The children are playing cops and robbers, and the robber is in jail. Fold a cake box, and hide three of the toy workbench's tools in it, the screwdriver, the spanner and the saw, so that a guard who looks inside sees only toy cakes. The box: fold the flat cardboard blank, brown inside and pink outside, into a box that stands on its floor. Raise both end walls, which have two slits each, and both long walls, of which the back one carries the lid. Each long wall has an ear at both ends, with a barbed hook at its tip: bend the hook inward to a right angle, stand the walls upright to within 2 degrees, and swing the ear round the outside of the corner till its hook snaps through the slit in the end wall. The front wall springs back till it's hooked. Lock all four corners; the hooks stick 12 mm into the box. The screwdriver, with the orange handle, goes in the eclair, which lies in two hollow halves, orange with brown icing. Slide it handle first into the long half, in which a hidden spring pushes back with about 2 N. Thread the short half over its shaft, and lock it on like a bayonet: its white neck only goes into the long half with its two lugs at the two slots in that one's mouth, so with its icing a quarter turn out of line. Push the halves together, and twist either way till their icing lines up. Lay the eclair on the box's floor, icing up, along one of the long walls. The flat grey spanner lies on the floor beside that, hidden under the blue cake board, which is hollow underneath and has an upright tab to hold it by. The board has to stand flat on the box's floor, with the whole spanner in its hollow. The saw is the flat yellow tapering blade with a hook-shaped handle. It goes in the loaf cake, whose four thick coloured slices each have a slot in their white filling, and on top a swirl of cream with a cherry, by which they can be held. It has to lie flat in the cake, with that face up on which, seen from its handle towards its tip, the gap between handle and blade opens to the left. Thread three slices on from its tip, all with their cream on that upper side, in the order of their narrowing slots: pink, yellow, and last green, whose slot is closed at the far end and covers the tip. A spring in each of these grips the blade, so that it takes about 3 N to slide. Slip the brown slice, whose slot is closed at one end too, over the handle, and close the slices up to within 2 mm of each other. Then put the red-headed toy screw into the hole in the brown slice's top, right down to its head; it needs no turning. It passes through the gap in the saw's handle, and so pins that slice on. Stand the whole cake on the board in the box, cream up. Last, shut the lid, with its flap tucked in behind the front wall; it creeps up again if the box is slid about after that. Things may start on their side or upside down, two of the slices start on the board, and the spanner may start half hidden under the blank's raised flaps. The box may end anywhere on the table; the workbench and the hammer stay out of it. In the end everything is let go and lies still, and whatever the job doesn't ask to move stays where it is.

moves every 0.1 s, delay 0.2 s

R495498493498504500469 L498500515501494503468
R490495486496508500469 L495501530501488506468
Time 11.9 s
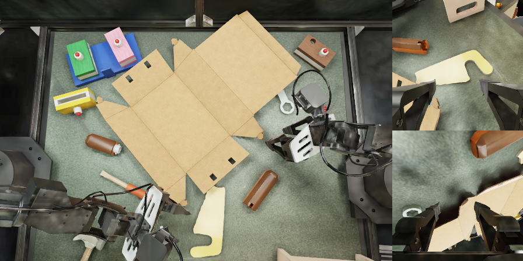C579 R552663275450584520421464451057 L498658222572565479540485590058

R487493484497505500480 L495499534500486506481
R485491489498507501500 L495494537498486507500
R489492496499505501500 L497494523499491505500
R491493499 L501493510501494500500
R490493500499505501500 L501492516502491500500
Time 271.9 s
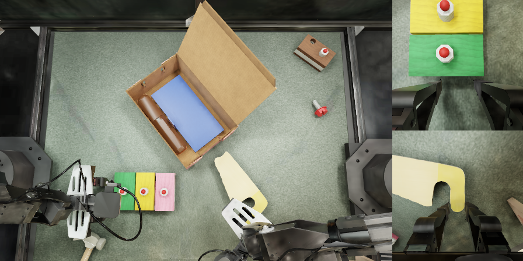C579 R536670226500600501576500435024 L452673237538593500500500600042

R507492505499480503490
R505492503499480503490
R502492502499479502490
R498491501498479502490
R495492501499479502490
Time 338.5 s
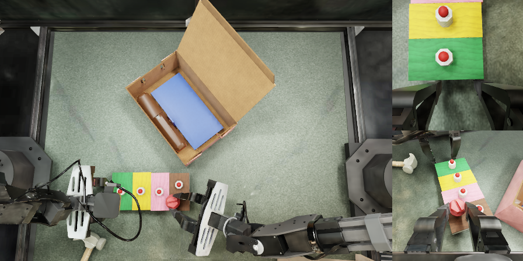C579 R489660236426564522529501596024 L452673237538593500500500600042

R499509500
R500511499
R499511499
R500512498
R500513499
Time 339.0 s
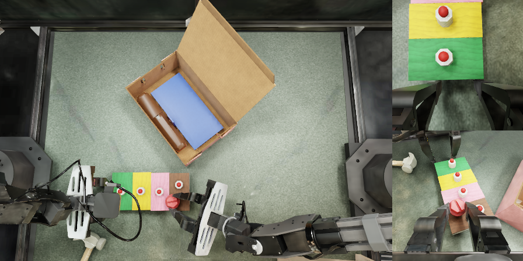C579 R489661237426564523530500596024 L452673237538593500500500600042

R500512500
R501511500
R501511500
R501510500
R502510499
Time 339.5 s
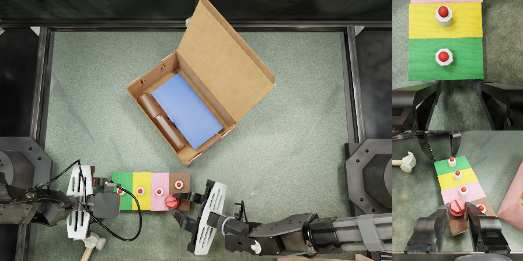C579 R489662236426563523530501595024 L452673237538593500500500600042

R501508499
R502508500
R500504500
R500503500
R501503500
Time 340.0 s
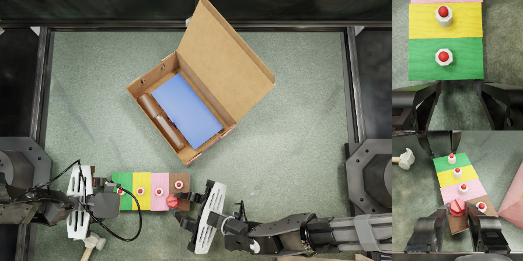C579 R489664237427564523530500596024 L452673237538593500500500600042

R501503499
R501502500
hold
hold
R500502500
hold
R501502499
hold
hold
hold
hold
hold
R500502500
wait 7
R500500499499500500514 L493486501500500500494
R500499500499500500511 L488473501500500500494
R500499500500500500509 L486472501
R499496501 L491468500500501501500
R499496501 L496463501501504501500
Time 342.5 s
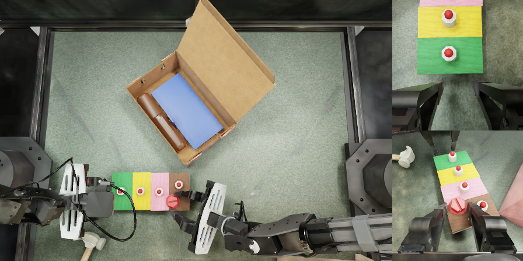C579 R489665236427565522529500596033 L449667238538593501499500600037

R499496500 L500470500500503501500
R499487500 L507479501501509502500
R498478500 L514484503502515504500
R503469499 L518485502503518504500
R506460499499500503500 L519485501503519504500
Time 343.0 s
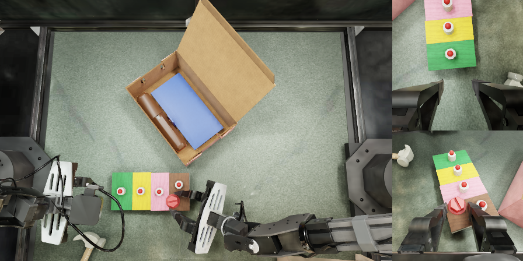C579 R490665237428566523529498596033 L449655239535594499513497599037

R519468499498500503500 L518487499503519504500
R534483501 L517488499502517505500
R533492499 L513491499501513504500
R534494500 L513492498501513503500
R539496502 L514492498502515503500
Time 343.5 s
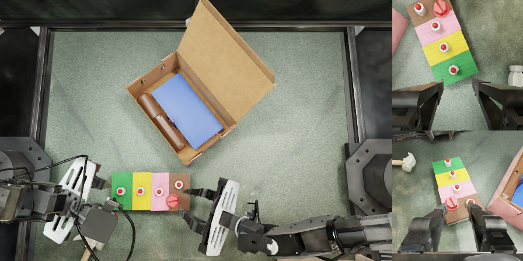C579 R496656238427565523530500595033 L456651239529596495540493592037

R534495502 L513494499502512503500
R520496499 L514495499502514503500
R509497498 L517495499503518504500
R504498498 L519497500503520504500
R503498498 L519499499503520504500
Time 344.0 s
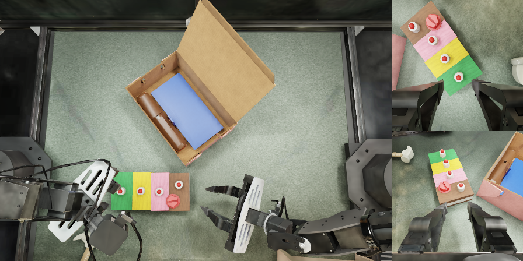C579 R508655239427564523530500595033 L461648239522597493563491577037

R503498498 L519501499503520504500
R502498498 L519503500503520504500
R501499498 L519506500503520505500
L519509500503520505500
L518511500503520505500
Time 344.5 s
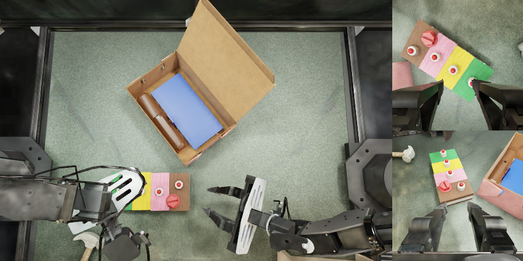C579 R508655239427564523529500596033 L469650240513599494586492551037

L519512500503520504500
L518512501503519504500
L515510501502516503500
L512507500502513502500
L507504500501507502500
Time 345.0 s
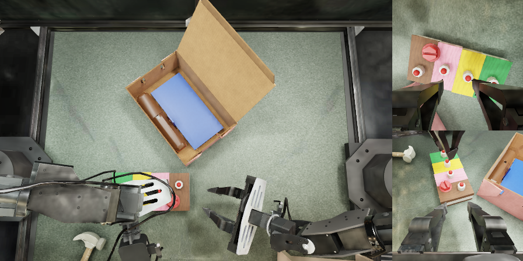C579 R508655238427564523529500596033 L476656240505600497598496521037

L507502500501506501500
L507501500500506501500
L508502499500507501500
L507502499501507501500
L506503500501507501500
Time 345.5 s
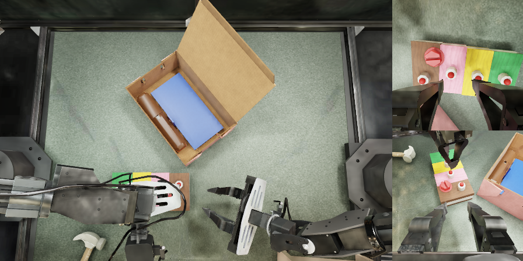C579 R509655238427564523529500596033 L479658241502600499600498510037

L506502499501507501500
L504500499500504501500
L502498498
L502497498
L501497498
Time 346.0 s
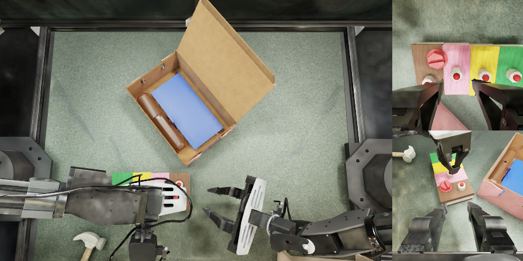C579 R509655238427564523529500596033 L481660242501600501600499502037

L500497498
L500497499
L501497499
L501498498
L501498499
hold
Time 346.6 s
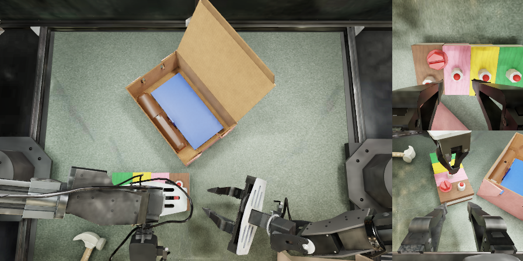C579 R509655238427564523529500596033 L481660241500600500600500502037

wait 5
L501505500
L500510500
L499512500
L496515500500499502500
L494517501500499503500
L494517500
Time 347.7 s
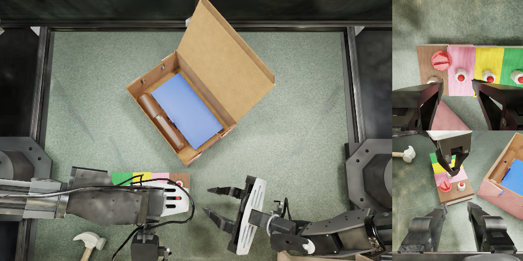C579 R509655238427564523529500596033 L483660241503600499600497502037

L494517501
L493517501
L493516501
L494513502
L493510501
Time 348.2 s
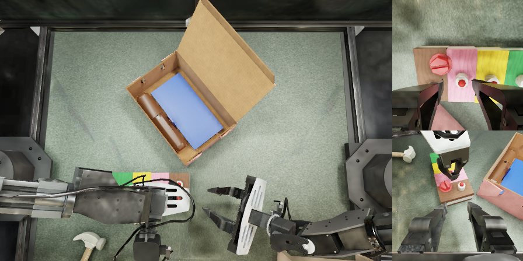C579 R509655238427564523529500596033 L483664241503600499600497502037

L493508502
L494508501
L494508501
L495506501
L497504501
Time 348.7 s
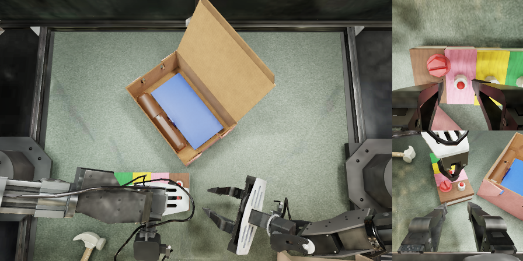C579 R509655238427564523529500596033 L482666241502600499600498502037

L499502500
L499501500
hold
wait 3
L501500500500500500463
L503500500500499500463
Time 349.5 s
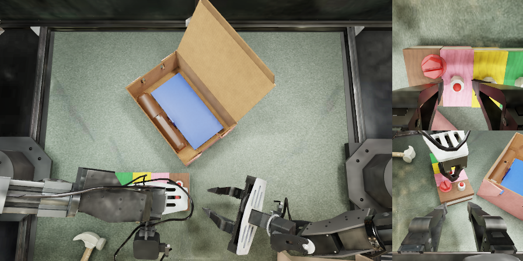C579 R509655238427564523529500596033 L481667241500600499600500502037

L503500500500500500478
L503499500500500499483
L502500501500500500483
L503499500500500499483
L503496501
L505491500
L503479500
L503468500500501499490
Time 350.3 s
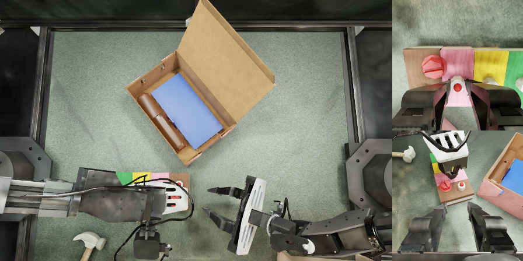C579 R509655238427564523529500596033 L481667241500600500600500502018

L508452499500508498490
L513438498500514496490
L515438503499518496490
L515442509499520496490
L514457523499520496490
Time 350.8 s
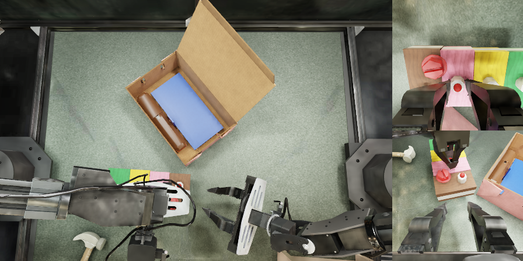C579 R509655238427564523529500596033 L483652242497600500599503489018

L513467534499519496490
L510476530500513496490
L511481531500511496490
L513484532499514496490
L513487534500514497490
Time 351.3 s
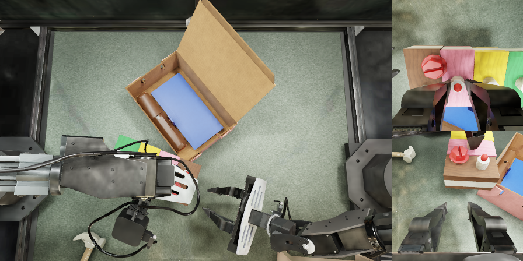C579 R509655238427564523529500596033 L486643253498600499594502465018

L514491537500513498490
L516492537500514498490
L515492534500513498490
L516492535500513498490
L517492535500514498490
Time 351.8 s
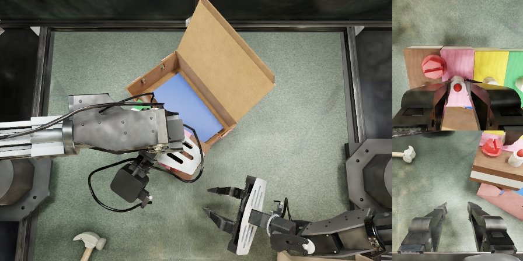C579 R509655238427564523529500596033 L491642268499600499584500445018

L517492533500513498490
L512491522501508498490
L510492517501507498490
L510491514501508498490
L510491515501508498490
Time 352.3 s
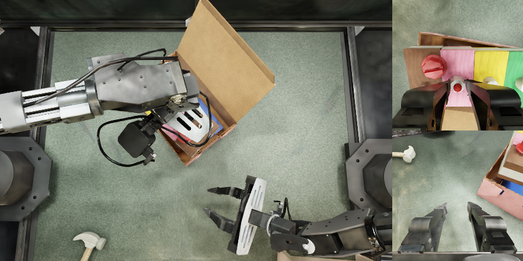C579 R509655238427564523529500596033 L497642282499600498573500431018

L509490515501506498490
L508490513501504498490
L507490510501504498490
L506490509501504498490
L506491508501504498490
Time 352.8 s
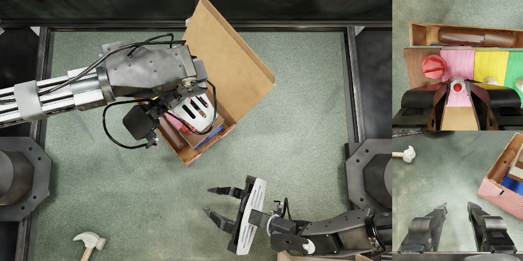C579 R509655238427564523529500596033 L499642287499600498567500426018

L506490508501504498490
L505490507501504498490
L504489505
L503490502
L503490500
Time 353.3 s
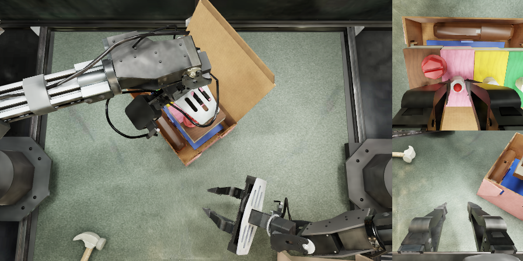C579 R509655238427564523529500596033 L501642291499600498563500423018

L503490500
L503489500
L503490500
L502491500
L502493500
L501494500
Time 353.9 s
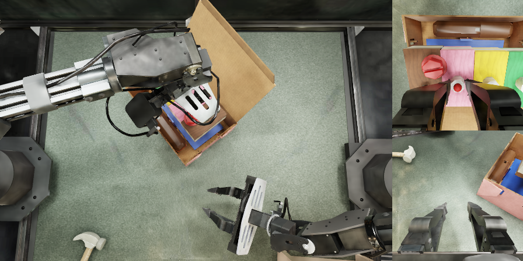C579 R509655238427564523529500596033 L501641291499600498563499422018

L500495500
L500496499
L500496500
L500496500
L500497500
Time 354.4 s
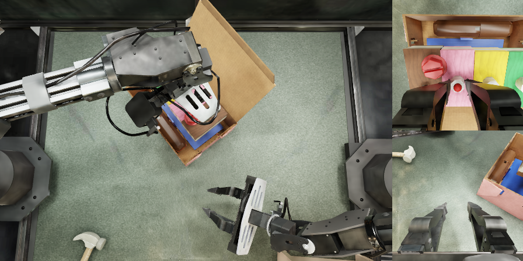C579 R509655238427564523529500596033 L501640291500600499563499422018

hold
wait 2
L501508500
L501517500
L500526500
L498533499
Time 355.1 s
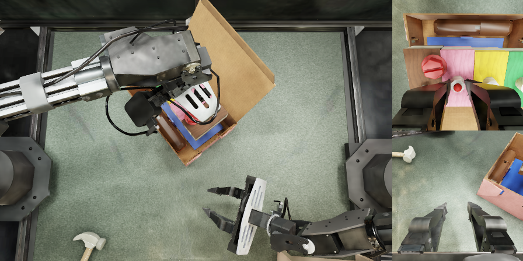C579 R509655238427564523529500596033 L502641292502600499563499422018

L498535499
L497538499
L495538499499500503490
L494536498498500504490
L492534498498499504490
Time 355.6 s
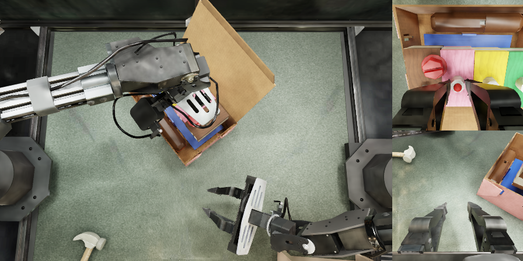C579 R509655238427564523529500596033 L503648292504600500563498422018

L492532498498499504490
L493526499499499503490
L494523499499499504490
L494521499499499504490
L494521499498499504490
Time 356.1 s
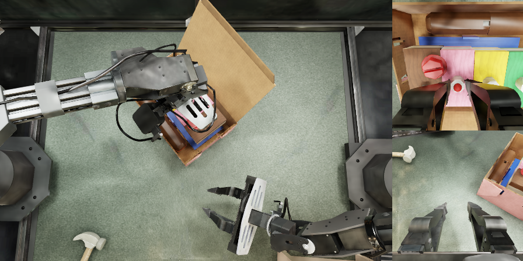C579 R509655238427564523529500596033 L502655291504600500562498422018

L495522498499500504490
L495522496498500504490
L496521495498499504490
L496519494499499504490
L497520494499499504490
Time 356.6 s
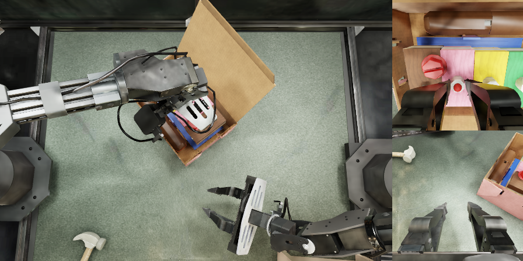C579 R509655238427564523529500596033 L502657291503600500562498422018

L497519493499499503490
L497520495498499503490
L496519495498499504490
L495518496498499504490
L495515496499500504490
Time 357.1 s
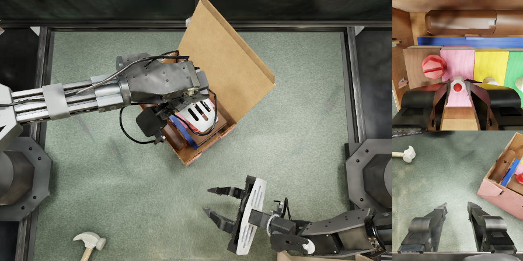C579 R509655238427564523529500596033 L503659291504600500562498422018

L496515496499500503490
L495515496499499503490
L495515496499499504490
L496511497499499503490
L497507497
L499503499
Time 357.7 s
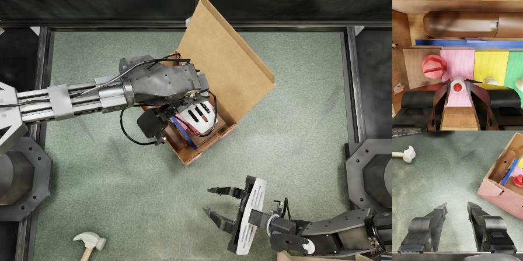C579 R509655238427564523529500596033 L502662290502600499563498422018

L499503499
L499502499
L499502499
L499502500
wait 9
R500500501500500500493 L499501500500500500516
R500500501500500500493 L499501500500500500516
R500500500500500500495 L500500500500500500513
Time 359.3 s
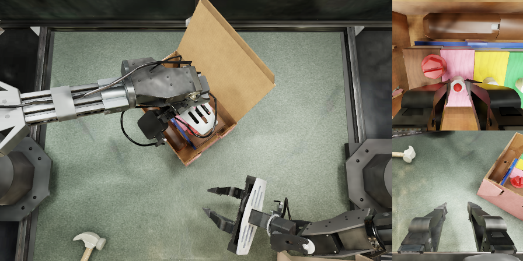C579 R509655238427564523529500596033 L502663290501600499563499422019

L499499502
L499500502
L499500502
L498500502
L499500502
L499499502
R500500501
R500500502
R502491514500504500500 L500498501
R505482526500506499500 L500497500
R506475534499508499500 L501496500
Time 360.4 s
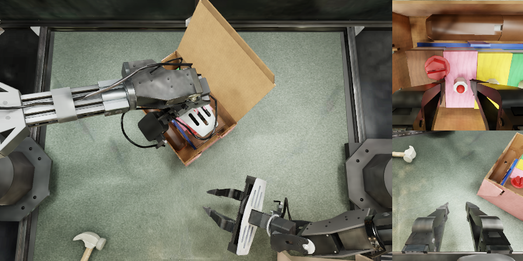C579 R509654239427564523529500596027 L502663289501600499563499422032

R504479528498507500500 L501496500
R504479526498507500500 L503495500
R504477527498507500500 L505493499
R504472532498508500500 L506492499
R501476526498507501500 L506492499
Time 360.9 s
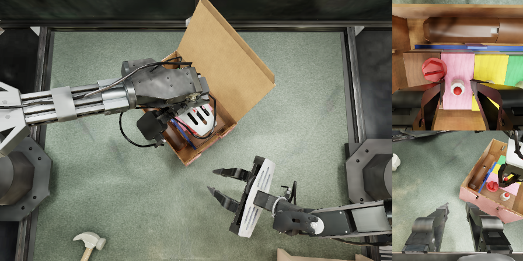C579 R511647251431566529537499593027 L501663289499600499563500422033

R501476526498507501500 L507487499
R502473527498507501500 L508482499501500497500
R503470532499508501500 L509477499501501496500
R502476526498507501500 L510477498501501496500
R503470532498508501500 L498465494501501495500
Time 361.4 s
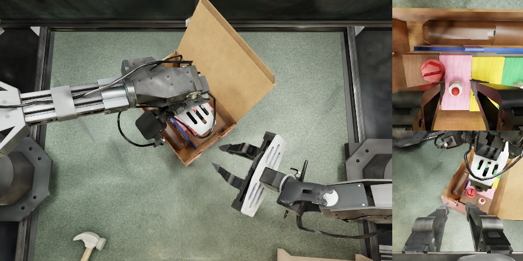C579 R514636265435567536547499588027 L500662289497600498563501422033

R504461540498510501500 L486454490501501495500
R505459544498511501500 L476460488501501495500
R505464540498510501500 L472473486501501496500
R504468534498509501500 L470483485501501496500
R501475523498506501500 L479488488501501497500
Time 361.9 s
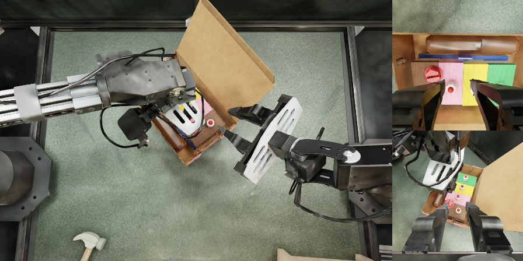C579 R517624280441568543557499582027 L493652287498600499563500423033

R502477526499506501500 L479489487500501497500
R502477531499507501500 L475490486500501497500
R504475537499508501500 L470489484501501497500
R502481527499506501500 L481490488501501496500
R501488528499506500500 L479491487501501497500
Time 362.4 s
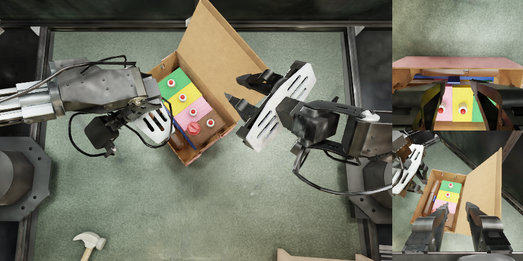C579 R520615292446570547565499576027 L479650283498600499563500423033

R501494532499507500500 L474492485
R502496537499508499500 L472492484
R500496528499506500500 L481494487500501497500
R498499523499504500500 L485494489500501497500
R497501519500503500500 L486495490
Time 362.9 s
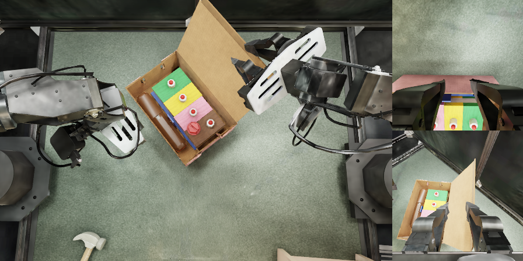C579 R523611306452571552573499568027 L466648278499600499564500423033

R497503519500503500500 L487495490
R497502517500503500500 L491495491
R497501514 L493497492
R496500512500502500500 L495497492
R496500511 L496497493
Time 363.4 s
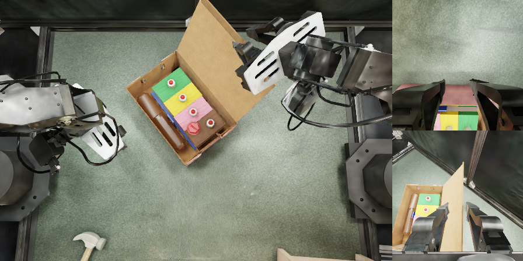C579 R524612313456572554577499564027 L458646276500600499564500423033

R496500510 L497497493
R497500511500502501500 L497497493
R496500510 L497498493
R496500508 L500498493
R495499506 L502498495
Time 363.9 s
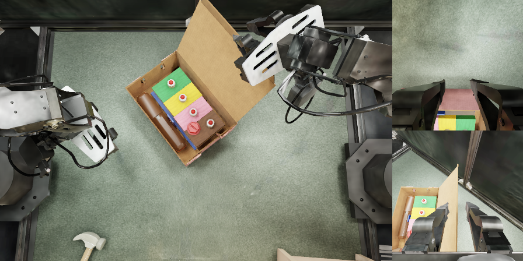C579 R524613317458572555578499562027 L454646275500600499564499423033

R495498504 L503498495
R495497503 L504499496
R496498503 L504499496
R496498503 L504499496
R497499502 L504499497
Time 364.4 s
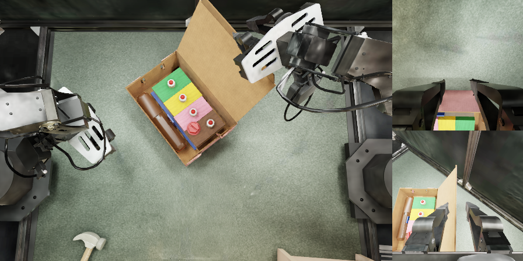C579 R524613318458572555578499562027 L454646274500600499564499423033

R498498502 L503499498
L502499499
hold
hold
hold
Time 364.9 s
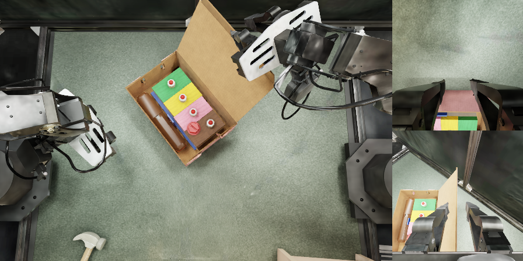C579 R523613318457572555579499562027 L455646273501600499563499422033

hold
hold
hold
L501499501
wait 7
R499504500
R499505501
R499510500
R500514500
R502515500
R502512499
R503511499
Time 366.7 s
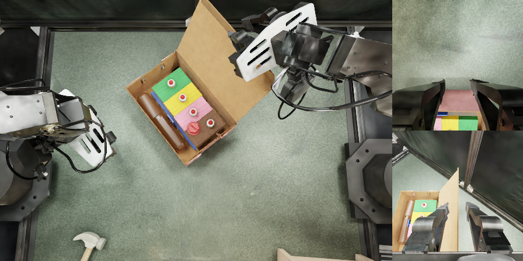C579 R522615319456571555578500562027 L455646273501600499563499422033

R503512499
R503514499
R503514499
R503512499
R502510499
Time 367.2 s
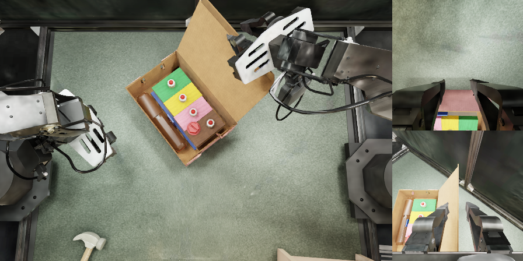C579 R522618319456571555578500562027 L455646273501600499563499422033

R502506499
R503506499
R503506498
R503506499
R502504499
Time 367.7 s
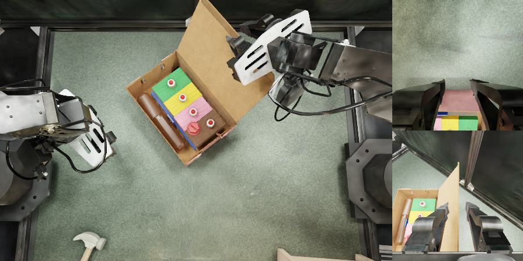C579 R522619319456571555578500562027 L455646273501600499563499422033

R502503500
R501502500
hold
hold
hold
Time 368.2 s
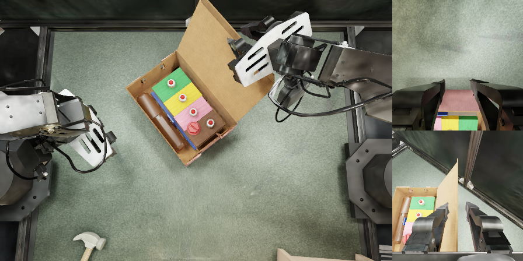C579 R523620319457572555578499562027 L455646273501600499563499422033

R500501499500500499473
R500500499501500500473
R500499500500500500486
hold
hold
hold
